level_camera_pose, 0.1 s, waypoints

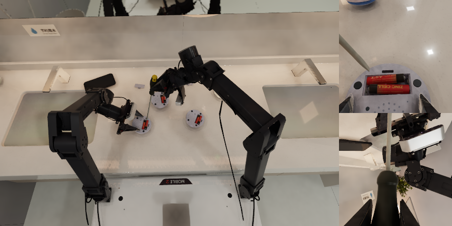R -64 586 432, -86 51 4, -23 -31 -92, 26. L -146 776 370, 82 56 -13, -15 0 -99, 64. Camera 826, -1 88 48, 100 1 0
R484647358414551504477469408026 L464694343582556487485500401064

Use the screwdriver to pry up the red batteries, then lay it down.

R485645354415552509476478405000 L463695343580558486484499401064
